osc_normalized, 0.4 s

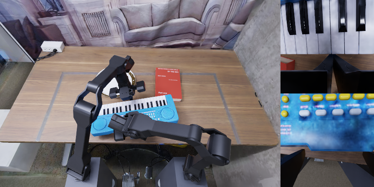R 166 10 83, 35 1 -94, 12 -99 4, 86. L 348 32 93, -20 -30 -93, -8 95 -29, 0. Camera -114 10 822, 56 -3 -83, -1 -100 3

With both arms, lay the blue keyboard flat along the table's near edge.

[-0.036, 0.071, -0.069, 0.002, 0.000, -0.073, -1.00, -0.027, 0.017, -0.059, -0.006, 0.015, -0.086, 1.00]
